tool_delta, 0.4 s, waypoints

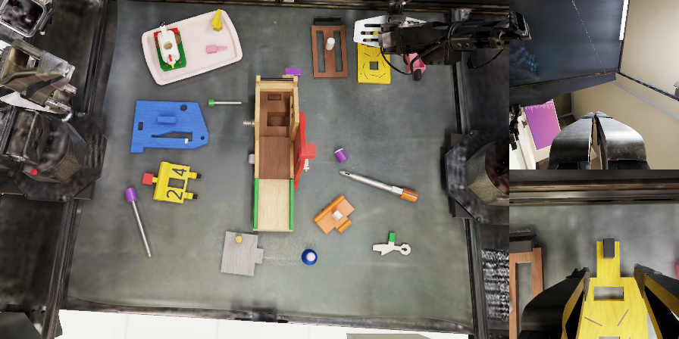R 284 826 547, 4 79 61, 100 -2 -4, 37. L -199 375 204, 86 -49 -15, -49 -87 7, 0. Camera 863, 0 97 25, 100 0 0

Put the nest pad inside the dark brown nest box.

R508500510501501503499 L498496504502499500500
